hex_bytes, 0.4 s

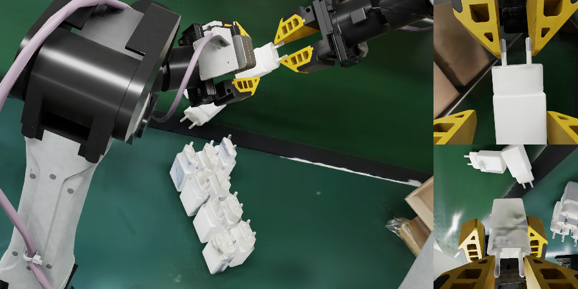R 242 507 541, -61 79 8, 37 37 -85, 21. L 200 552 551, 92 3 40, 35 43 -83, 52. Camera 704, 22 79 57, 96 -27 0

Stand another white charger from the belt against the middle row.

6DB9A46806EF8C5883FFF81E7E37348B472C6E470C
